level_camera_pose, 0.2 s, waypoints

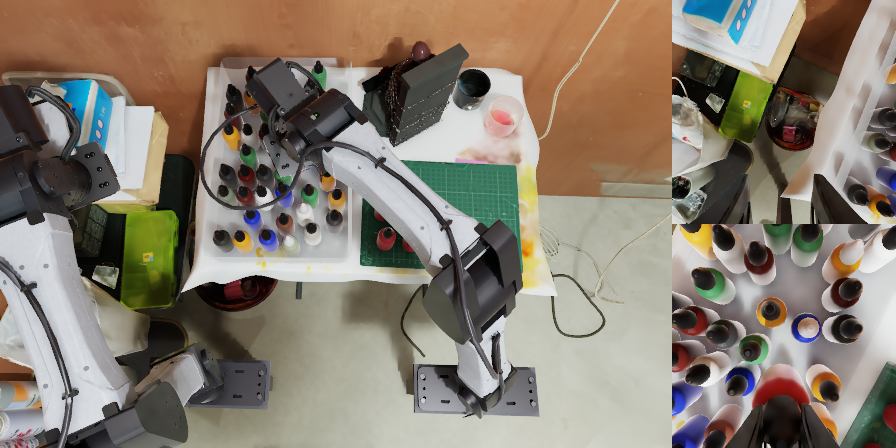R -65 723 362, -18 92 36, 90 0 45, 18. L -340 619 269, -19 88 44, 92 0 39, 31. Camera 897, 0 95 31, 100 0 0
R484681341482592536590500545018 L415655317481588544592500539031

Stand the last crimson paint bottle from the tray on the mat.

R490678337483592536591500542000 L415655317481588544592500539030
